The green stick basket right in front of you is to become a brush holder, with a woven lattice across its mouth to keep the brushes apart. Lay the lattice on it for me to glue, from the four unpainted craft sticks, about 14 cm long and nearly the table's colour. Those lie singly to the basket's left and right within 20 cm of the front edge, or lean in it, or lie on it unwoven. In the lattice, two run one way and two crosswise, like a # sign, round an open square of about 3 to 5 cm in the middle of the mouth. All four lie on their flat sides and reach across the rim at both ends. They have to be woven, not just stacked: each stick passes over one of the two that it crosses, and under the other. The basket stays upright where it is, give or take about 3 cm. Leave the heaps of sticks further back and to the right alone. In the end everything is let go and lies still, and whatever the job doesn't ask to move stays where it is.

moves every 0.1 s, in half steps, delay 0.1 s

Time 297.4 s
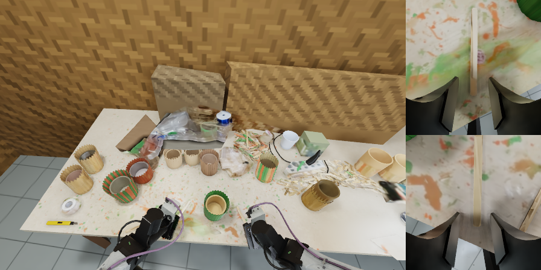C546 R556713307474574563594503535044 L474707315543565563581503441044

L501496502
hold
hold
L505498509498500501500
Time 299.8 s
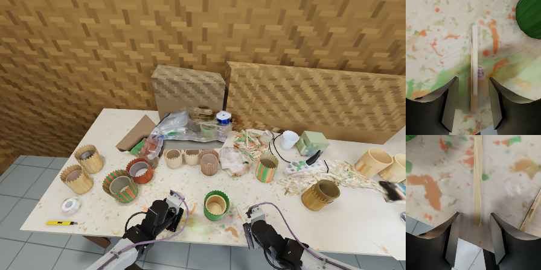C546 R556713307474574563594503535044 L478706321543565562581502441044

L499504496
L499504496
L497504497
L497504497
L497504497
L497504497
L497504497
L497504497
L497504497
L497504497
L497504497
L497504497
L497504497
L495506493
L493510488496500501500
L490512485
L488516481493500505500
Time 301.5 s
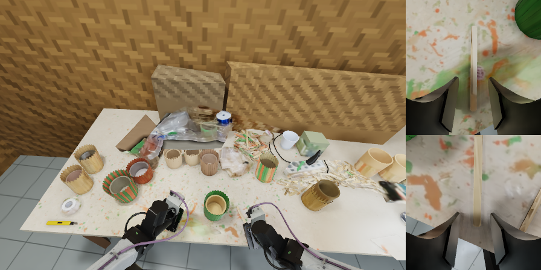C546 R556713307474574563594503535044 L478705321543565563581502441044

L488520479493500505500
L488520479493500505500
L485522478493500505500
L487520477493500505500
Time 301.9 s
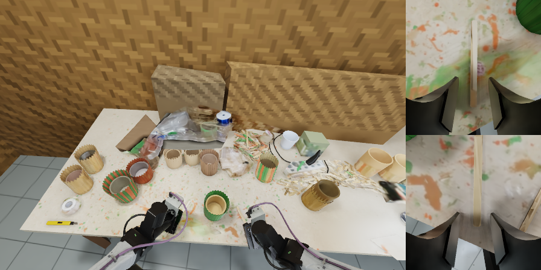C546 R556713307474574563594503535044 L477706319543566562581502441044

L488518479493500505500
L488520479491500505500
L487520477491500505500
L487522477491500505500
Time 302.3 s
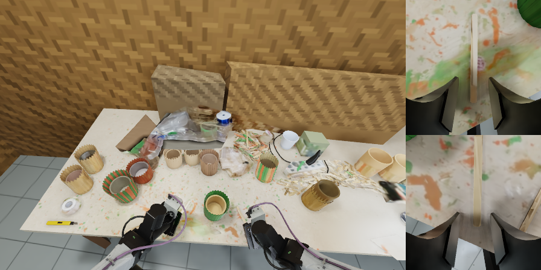C546 R556713307474574563594503535044 L476707317542567561581502442044

L487522477491500505500
L487522477491500505500
L488522479491502505500
L488524479490502506500
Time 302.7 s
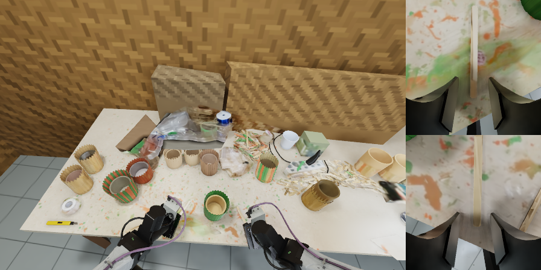C546 R556713307474574563594503535044 L474709315541568560581502442044

L488526481490502506500
L491526482490502506500
L491530482488502507500
L491532482486502508500
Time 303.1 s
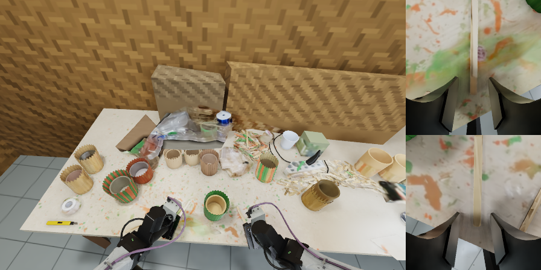C546 R556713306474574563594503535044 L474710314541570559581502442044

L491530482486502508500
L492532479486502508500
L492530479486502508500
L491528482488502507500
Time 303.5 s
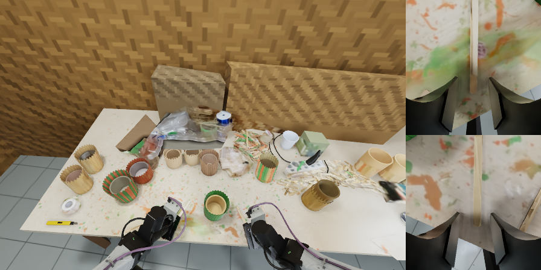C546 R556713306474574563594503535044 L473712313539572557581502441044

L490530480486502508500
L490532480486502508500
L490530480486502508500
L488530481486500508500
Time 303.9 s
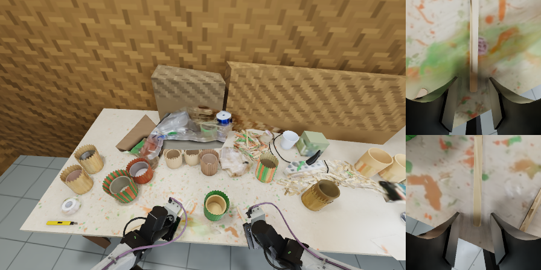C546 R556713306474574563594503535044 L473714312538575554581501441044

L500500500500500500500
L500500500
hold
L499506496
R502504499499500498460 L496510495494500502460
R503508497497500497460 L496514495493500505460
R495486504504500505475 L501494502502500499475
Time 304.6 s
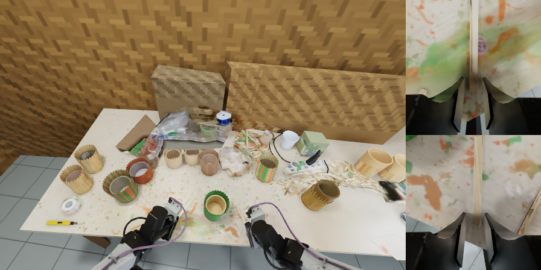C546 R556713306474574563594503535018 L473714312538575554581501441018

R488464509511500513491 L506470510512500493491
R480430531515492516491 L516436513516500492491
R473408551517486515491 L525408514517502489491
R467394571513476506491 L535386508510502492491
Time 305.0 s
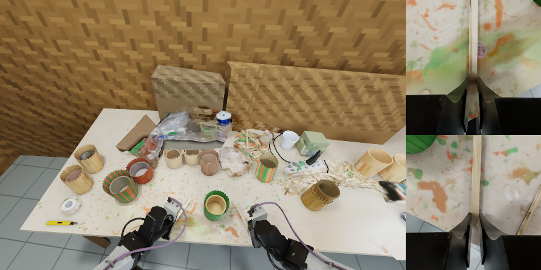C546 R555709309470569566593507535010 L474710313541571558581502441010

R453376583514466503491 L541372506505502496491
R448374587513458501491 L542372497497502499491
R450384582510456498491 L537380490493500503491
R456400569509456496491 L549404488489500504491
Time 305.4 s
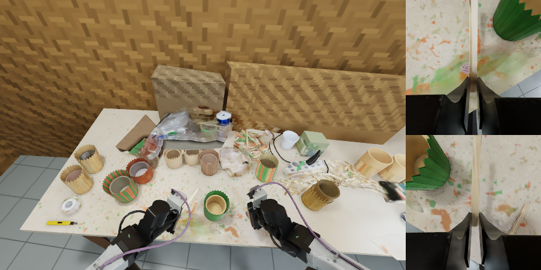C546 R550691323462563568590507543010 L483687315547563561578502438010

R456406562507458497491 L564424484487500505491
R464428544506464498491 L574460482487502505491
R470446533504470499491 L572478487491500504491
R476462520504476499491 L564488492493498503491
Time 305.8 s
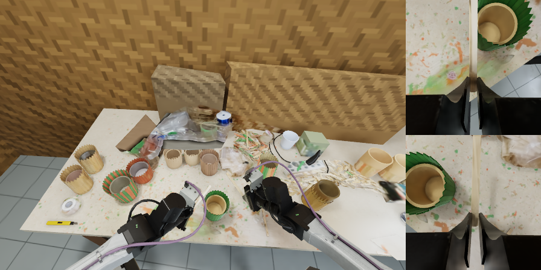C546 R546678333453561564583505556010 L495676313550567555574500433010

R480472514502482499491 L541484501497494499491
R483476511503486501491 L538480504499494498491
R487478511503490501491 L536482505500496496491
R487480511503492503491 L543482505
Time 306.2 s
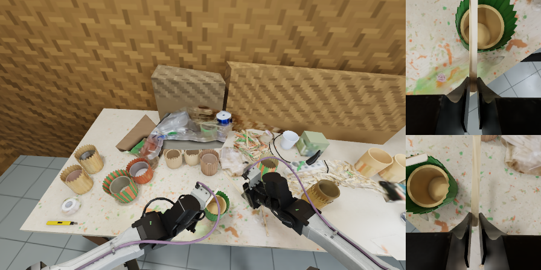C546 R545676333450562561579504561010 L502676311549569553574499433010

R488478513505492502491 L541482506
R486478514505494502491 L537480507502498495491
R488480513505494502491 L536476510504500494491
R492488507 L534476510504500494491
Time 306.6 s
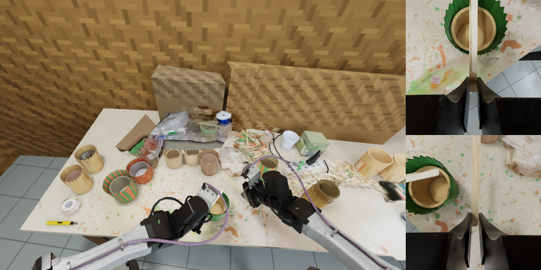C546 R544675334449561560578504562010 L506677310548571551574499432010

R497494503 L534476510503500492491
L536476510503500492491
L534476510503498492491
L530476510505498492491
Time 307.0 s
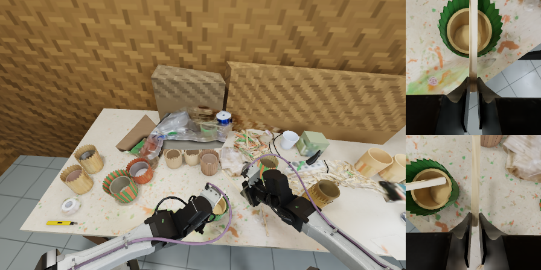C546 R544674335447560560577504564010 L509677310548572551573499432010

L524476512505498492491
L520476512505498492491
L520476512505498492491
L520476512505498492491
L520476512505498492491
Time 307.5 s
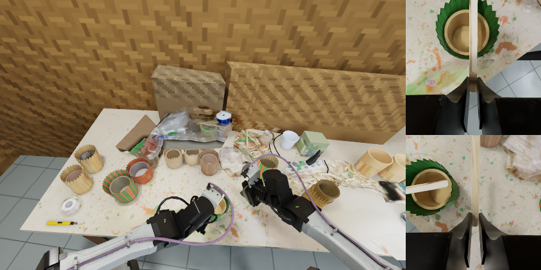C546 R544674335447560560577504564010 L510677310549571551573499432010

L517480511504498494491
L512488508
L506496504
hold
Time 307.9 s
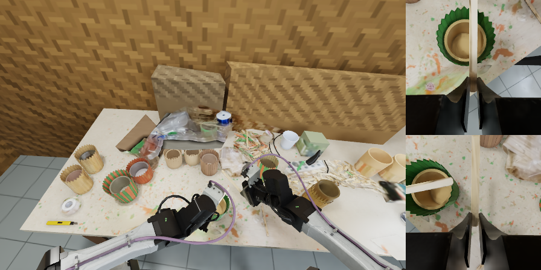C546 R544674335447560560577504564010 L512674311550569553573498432010

hold
hold
L510512498497502503491
L519522499497502508491
L523532498494502511491
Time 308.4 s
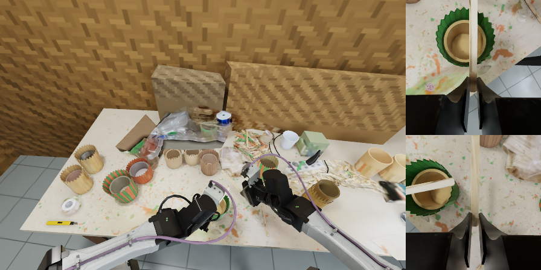C546 R544674335447560560577504564010 L513675311550569552573498432010

L519536499494500513491
L509530501495498510491
L503526501497498508491
L498516501
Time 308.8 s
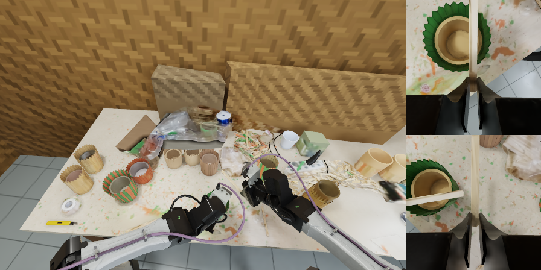C546 R544674335447560560577504564010 L516680311546574550573501432010

L498510501
L497506499
L496506500
L496506500
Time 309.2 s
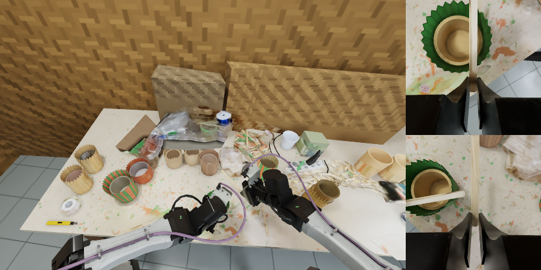C546 R544674335447560560577504564010 L516681311545574550573501432010

L496506500
L496506500499500503524
L496506500499500503524
L496506500499500503520
L496506500
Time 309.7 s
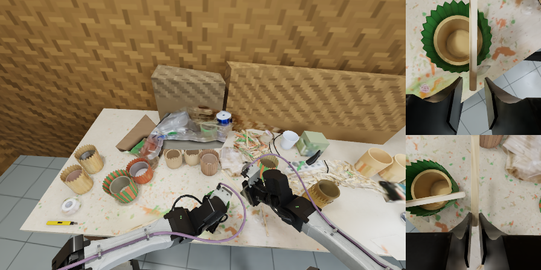C546 R544674335447560560577504564010 L517681311545574550573501432033

L496506500
L496504500
L496504500
R482498481497496499491 L492478497502500495500
R467496464495490498491 L490452495508500486500
R448494443492486495491 L461452494505504490500
R439500425488482492491 L431454494503510492500
R447508424486484491491 L415474492498512501500
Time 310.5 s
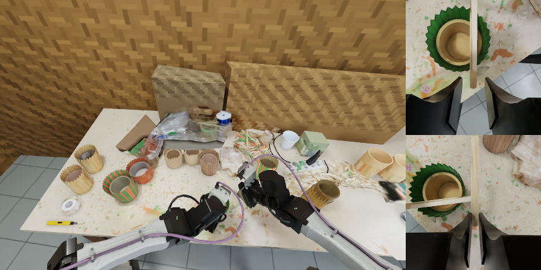C546 R537671331443559557573503569010 L515676311549571552573499432033

R463516433485490489491 L404512486492518512500
R475520441484492487491 L407540476488524518500
R476518445484494487491 L404552473486526520500
R485516455487496490491 L426542471489526517500
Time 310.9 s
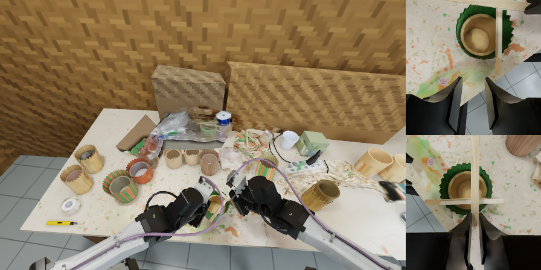C546 R529670323440562550566504575010 L502674314548571551573500432033

R491516461487498490491 L431536471491526514500
R495518465489498489491 L429538472491528514500
R493516466490498491491 L414546473489528515500
R497516469490498491491 L433538470490526513500
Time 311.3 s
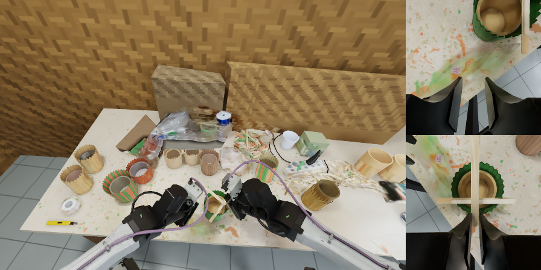C546 R526670319440564547564504576010 L489679314546576547569503428033

R503516475491500493491 L436538467490528513500
R505514481493500492491 L434540468490530513500
R506514483493500492491 L419546469489530515500
R506514483493500492491 L439538466489528511500
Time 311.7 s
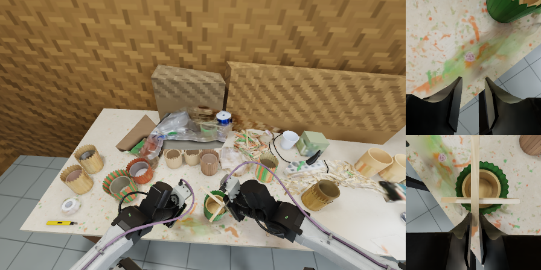C546 R525670318440565546564504577010 L477683314543580542565505424033

R505516481493500494491 L445538463489532511505
R507514484493500494491 L441540463491532510505
R506512489496500495491 L426544464489532511500
R506508493 L447538463490530508500
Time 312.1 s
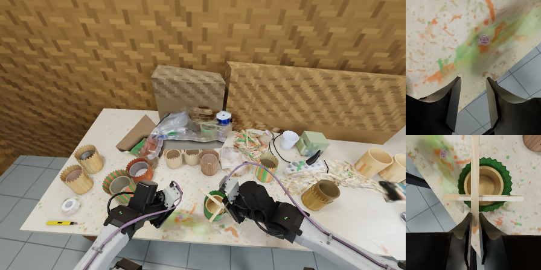C546 R525671316441567545564505577010 L465688314539584538561508421038

R503504497 L453536462491532505500
L449542464490534506500
L435548465488532509500
L457542465489530504500
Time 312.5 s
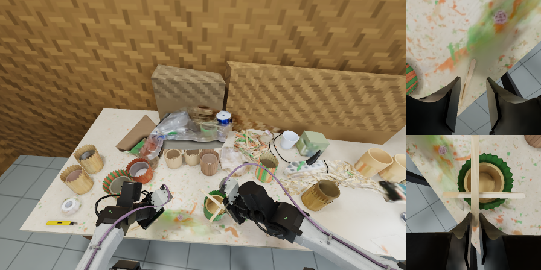C546 R526671315442568544564505577010 L452691314535587536555512417038

L460542464491532504500
L457540465491534504500
L442546467491532505500
L465538466490530502500
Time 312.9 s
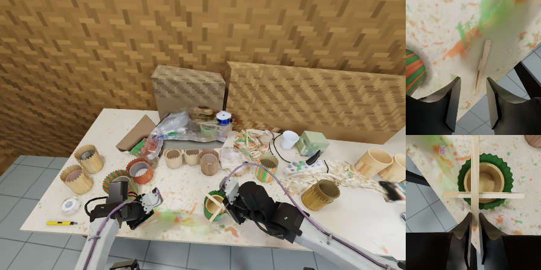C546 R526671315442568544564505577010 L440696314530590532548514413038

L472534468494530500500
L478532470493528498500
L473534470492524497500
L482530470492522497500
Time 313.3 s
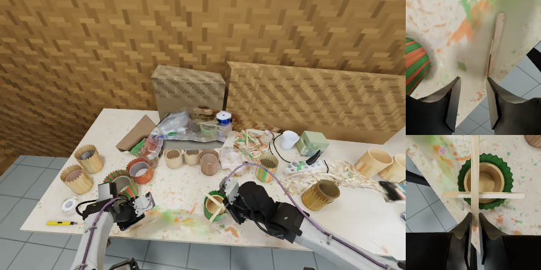C546 R526671315442568544564505577010 L429700314527592528540516410038

L494522474495520493500
L500518477495518493500
L502518478495516493500
L505516479495514493500
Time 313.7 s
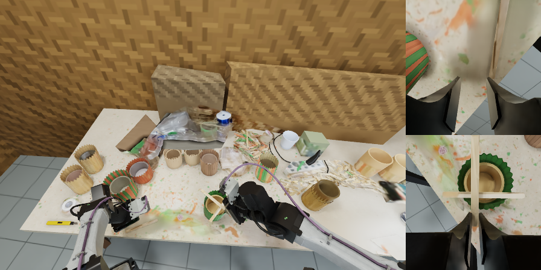C546 R526671315442568544564505577010 L424703313526593526534516407038

L505512479497512493500
L504512481497510493500
L504512481497508493500
L504512483497508493500
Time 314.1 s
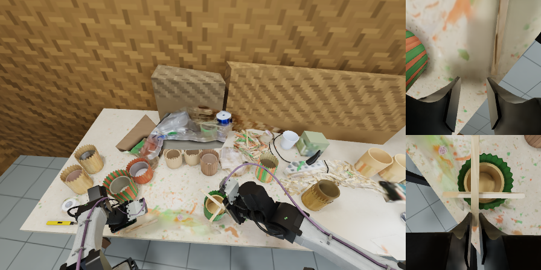C546 R526671315442568544564505577010 L421705312525594525531517406038

L509510484497508493500
L514508486497506493500
L516506487496506491500
L516506487496504491500
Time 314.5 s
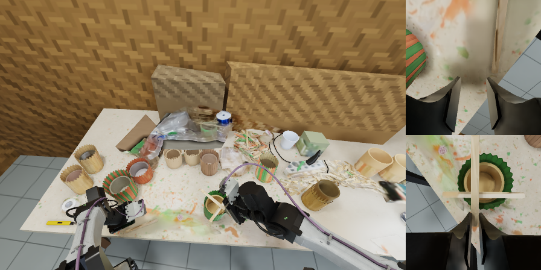C546 R526672315442568544564505577010 L420705312525594524529516406038

L516504487496504491500
L516502487499504492500
L516502487499504492500
L516502487499502492500
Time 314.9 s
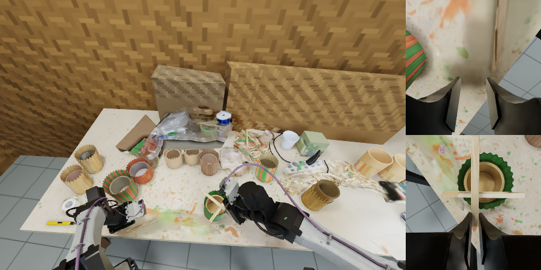C546 R526672315442569544564505577010 L419706312525594524528516405038

L516502487497502493500
L516502487497500493500
L511502489496500495500
L506502493
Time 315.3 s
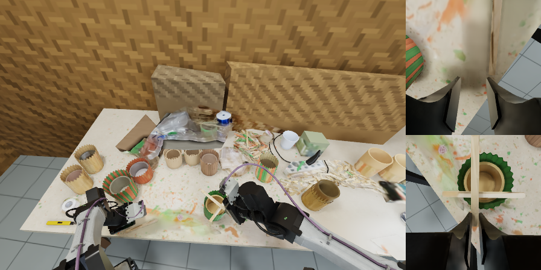C546 R526672315442569544564505577010 L421706311528593523527515405038

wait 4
R496514500497500497491
R490530497493500494491
R489542498490500491491
R489554498489500487491
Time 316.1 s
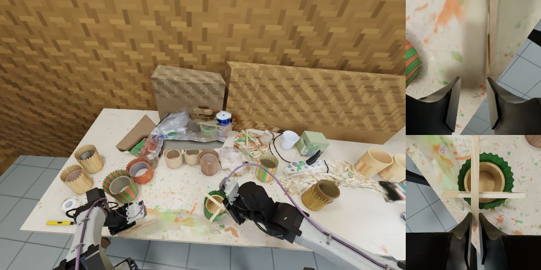C546 R526672315442569544564505577010 L422706310529593522528514405038

R491556499489502487491
R494550500489502489491
R496534501493502492491
R496524501493504494491
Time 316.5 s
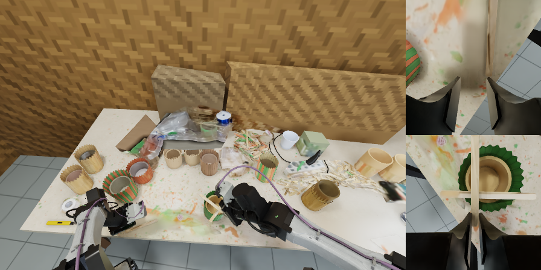C546 R525678315445573540563505577010 L422706310529593522528514405038

R496518501496504495491
R496518501496504495491
R496516501496502495491
R499516503496502495491
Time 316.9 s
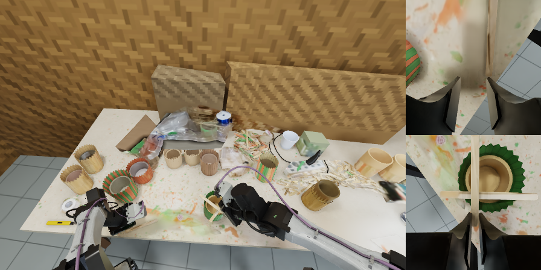C546 R525679315446574540564505577010 L422706310529593522528514405038

R499512503497502497524
R499504503497502499524
R498500501500502500520
hold
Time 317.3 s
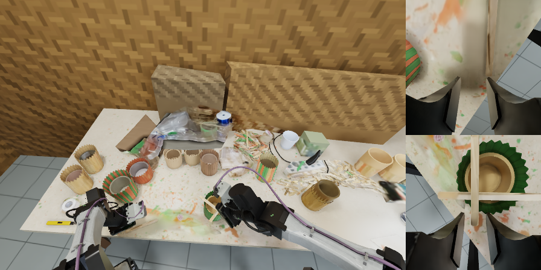C546 R525681315447575539564505576032 L422706310529593522528514405038

hold
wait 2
R502472499505500507500
R505446496510500513500
R531442481512506515500
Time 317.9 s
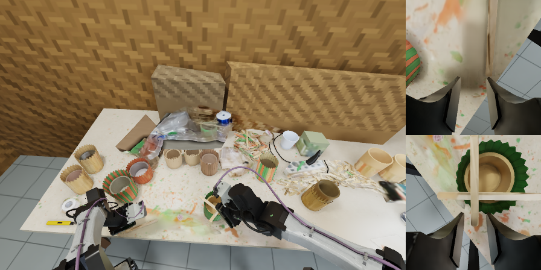C546 R525681315448575540565505576033 L422706310529593522528514405038

R557442469513510516500
R569460462510512513500
R579502467502522506500
R587536475496532501500
